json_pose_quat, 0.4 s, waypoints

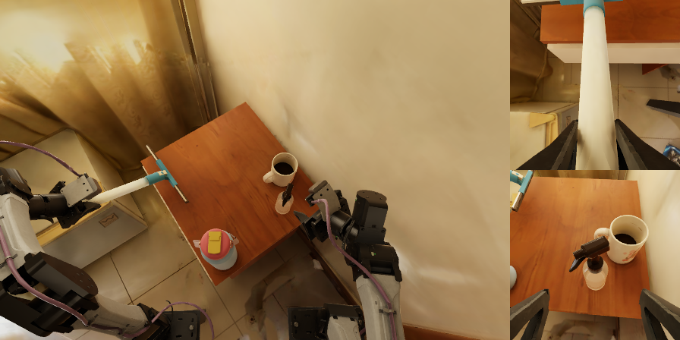R 284 -173 208, 62 48 -62, 62 -79 0, 73. L 319 403 160, 33 -38 -86, -82 -57 -6, 27. Camera 78 -18 927, 39 -2 -92, -3 -100 2
{"right": {"position": [0.284, -0.173, 0.208], "rotation": [0.142, -0.851, -0.292, -0.412], "gripper": 0.073}, "left": {"position": [0.319, 0.403, 0.160], "rotation": [0.095, 0.851, -0.455, 0.244], "gripper": 0.027}}

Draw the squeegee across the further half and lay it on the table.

{"right": {"rotation": [0.143, -0.851, -0.293, -0.412], "gripper": 0.074}, "left": {"position": [0.354, 0.312, 0.106], "rotation": [0.164, 0.806, -0.385, 0.419], "gripper": 0.000}}
